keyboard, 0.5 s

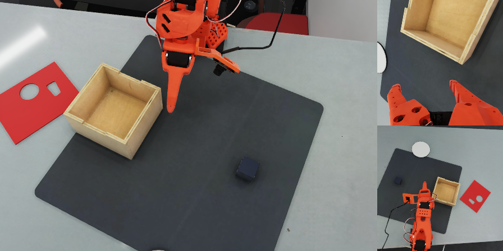R -26 423 249, -13 87 -48, 7 49 87, 61. Camera 514, 0 91 41, 100 1 0

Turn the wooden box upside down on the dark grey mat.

> a42 r10 s27 i5 e8 l2 x23
